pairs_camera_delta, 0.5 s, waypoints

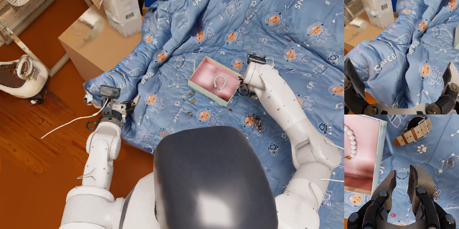R 323 -103 1266, 9 10 99, 95 29 -12, 17. L -186 -88 1142, 17 -79 59, 98 16 -6, 126. Camera 1239, 0 -34 -94

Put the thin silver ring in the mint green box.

R: position x=-82 y=-38 z=+23 rotation rx=+0.2 ry=-0.3 rz=-0.1 grip=-13
